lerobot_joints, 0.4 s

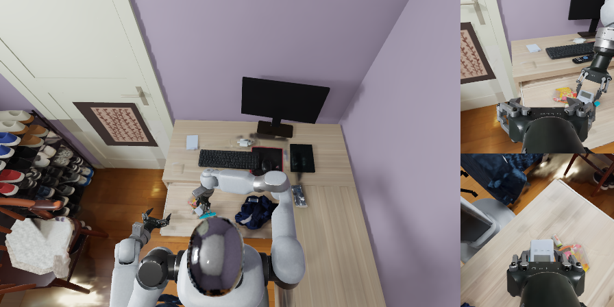R joints 9 88 -76 74 21 -20 -59, 357 164 67, -24 27 -93, 74 68 0, 54. L joints 128 -72 -75 -137 -28 31 30, 305 346 202, 80 -20 -57, -25 -97 -2, 102. Camera -100 -45 1422, 53 3 -85, 2 -100 -2
{"right_j1.pos": 9.1, "right_j2.pos": 88.4, "right_j3.pos": -76.0, "right_j4.pos": 73.8, "right_j5.pos": 21.1, "right_j6.pos": -20.3, "right_j7.pos": -59.2, "right_grip.pos": 53, "left_j1.pos": 128.0, "left_j2.pos": -72.5, "left_j3.pos": -75.0, "left_j4.pos": -136.6, "left_j5.pos": -27.5, "left_j6.pos": 30.8, "left_j7.pos": 30.4, "left_grip.pos": 100}

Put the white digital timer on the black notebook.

{"right_j1.pos": 8.9, "right_j2.pos": 88.4, "right_j3.pos": -75.8, "right_j4.pos": 74.0, "right_j5.pos": 21.0, "right_j6.pos": -20.3, "right_j7.pos": -59.4, "right_grip.pos": 13, "left_j1.pos": 128.0, "left_j2.pos": -72.5, "left_j3.pos": -75.0, "left_j4.pos": -136.6, "left_j5.pos": -27.5, "left_j6.pos": 30.8, "left_j7.pos": 30.4, "left_grip.pos": 100}
